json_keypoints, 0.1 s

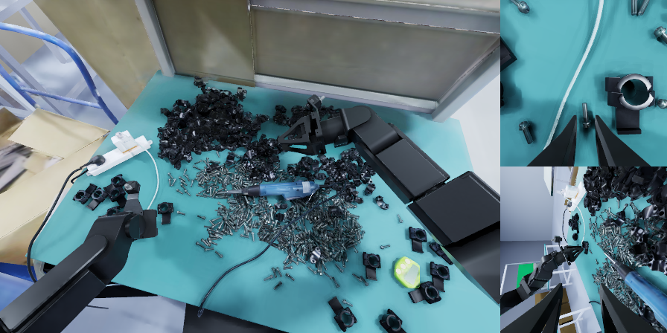R 540 -61 181, -3 92 -39, 15 -38 -91, 38. L 390 304 16, 36 4 -93, 12 -99 0, 18. Base. Camera 218 25 629, 50 0 -87, 0 -100 0
{"right": {"points": [544.2, -171.8, 228.1, 535.9, -50.3, 207.5, 544.3, -72.5, 154.7]}, "left": {"points": [346.3, 299.2, 128.0, 392.3, 285.3, 16.3, 387.8, 323.4, 16.3]}, "base": [0.0, 0.0, 0.000]}

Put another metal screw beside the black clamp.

{"right": {"points": [544.1, -171.9, 228.0, 535.9, -50.3, 207.8, 544.4, -72.7, 154.4]}, "left": {"points": [346.9, 294.2, 142.4, 392.6, 278.7, 30.8, 388.3, 317.3, 30.5]}}
